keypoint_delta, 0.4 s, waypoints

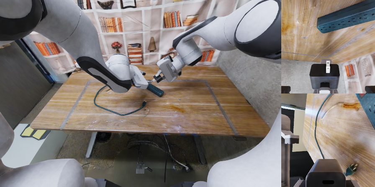R 112 452 574, -80 53 -29, 50 85 19, 29. L 30 432 549, 86 40 32, -36 1 93, 78. Camera 628, -1 73 69, 100 2 0

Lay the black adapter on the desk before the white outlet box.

R500501499514525505485475494 L498497496502498500501499500
